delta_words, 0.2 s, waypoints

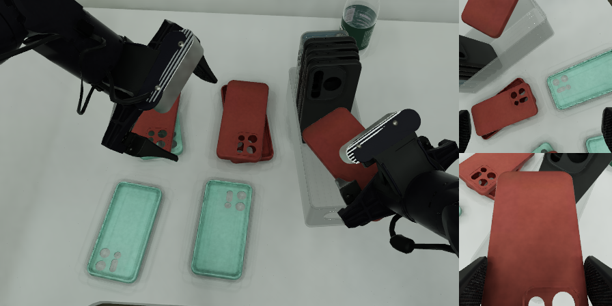R 175 533 284, -19 75 63, 84 -21 50, 72. L -50 465 322, 58 82 3, -42 33 -84, 98. Camera 691, 0 86 50, 100 0 0

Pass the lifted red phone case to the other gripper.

R left 98 up 7 near 5 tipaway 3 ccw 18 tipright 4 close 11 L right 36 down 44 away 8 tipaway 1 cw 9 tipleft 5 open 1
